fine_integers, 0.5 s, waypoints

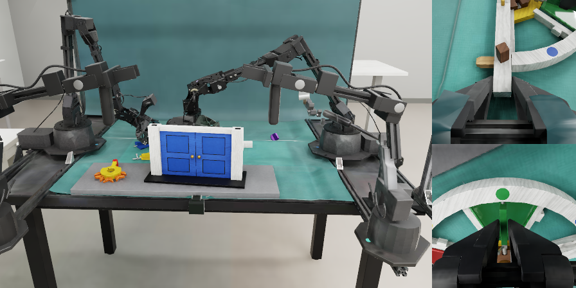R -61 21 26, 13 -5 -99, 36 93 0, 7. L 21 142 13, 3 -83 -56, -100 -3 0, 19. Camera -1175 -92 477, 93 4 -36, 5 -100 0
-6071,2131,2636,5526,29557,-372,688,2097,14196,1285,16586,-16178,8839,1870

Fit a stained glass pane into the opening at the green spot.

-6218,2176,2420,5497,29649,-371,3782,2098,14196,1286,16577,-16122,8880,3822
